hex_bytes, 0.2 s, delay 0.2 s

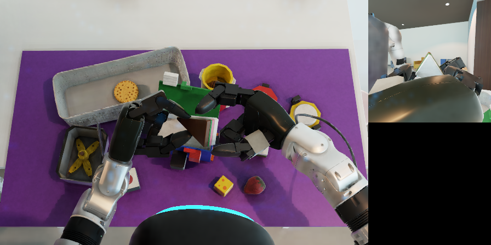R 27 649 249, -88 -34 -32, -34 0 94, 58, tips -32 48 137, -34 115 128, -56 41 57. L -6 669 265, 100 -9 3, -8 -64 76, 19, tips 1 70 130, 4 95 133, 44 42 57. Camera 855, -1 93 37, 100 1 0

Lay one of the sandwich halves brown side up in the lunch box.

86B7FB7B380080080053A8008008008008008008008008008DE7987E7900AEF65EFFF800800800800800800800800800
